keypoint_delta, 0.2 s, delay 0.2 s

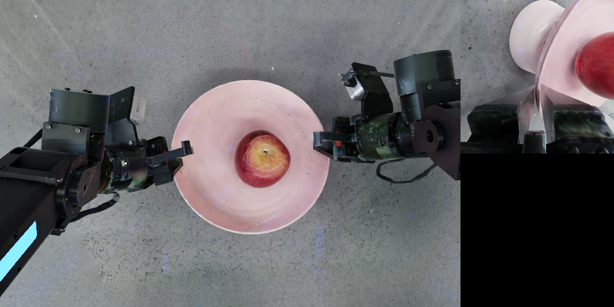R 134 634 154, -54 83 12, -84 -53 -7, 6. L -79 626 126, 52 82 23, -82 56 -11, 6. Camera 719, 0 98 22, 100 0 0

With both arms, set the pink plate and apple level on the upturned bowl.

R510494498489494503498498503 L507497498505496505494503504
